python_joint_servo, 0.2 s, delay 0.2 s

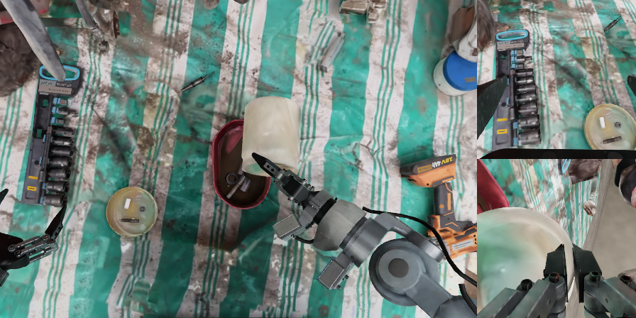R joints -71 46 -16 95 -74 4 12, 363 -41 182, 61 70 -36, 13 36 93, 7. L joints 118 -63 -48 -114 -24 10 18, 293 328 218, 77 -22 -60, -25 -97 3, 101. Camera 299 1 856, 9 -1 -100, 0 -100 1
right.servo_j([-1.234, 0.801, -0.278, 1.666, -1.299, 0.065, 0.201])
right.gripper.move(0.007)
left.servo_j([2.052, -1.092, -0.845, -1.995, -0.419, 0.170, 0.314])
left.gripper.move(0.101)

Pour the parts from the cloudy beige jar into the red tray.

right.servo_j([-1.314, 0.706, -0.155, 1.817, -0.964, 0.083, 0.042])
right.gripper.move(0.000)
